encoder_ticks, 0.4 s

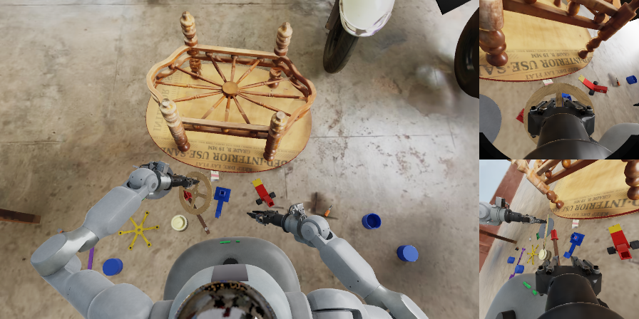R joints -74 38 5 112 76 -38 -3, 305 -85 223, 29 71 -65, 29 -71 -64, 33. L joints 25 -36 35 -83 -76 40 12, 459 161 169, 20 -54 -82, -43 -80 43, 16. Camera 149 -5 1426, 31 -3 -95, -1 -100 2
1200,2485,2103,3326,2911,1618,2015,33,2335,1633,2447,1100,1178,2508,2181,16

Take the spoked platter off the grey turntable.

1237,2443,2043,3326,2949,1662,2026,32,2444,1584,2413,1080,858,2378,2059,0
